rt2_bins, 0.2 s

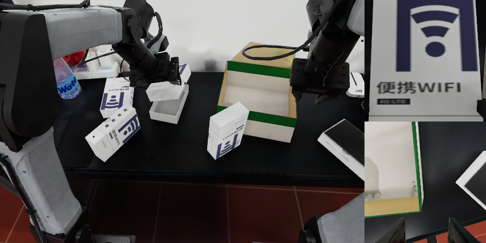R 315 -254 153, 18 -13 -97, -25 -97 8, 40. L 409 90 106, 30 -33 -89, -15 -94 30, 86. Camera -83 -2 555, 62 6 -78, 5 -100 -3

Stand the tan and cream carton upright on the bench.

0 128 128 128 128 127 128 152 125 127 126 141 126 126 139
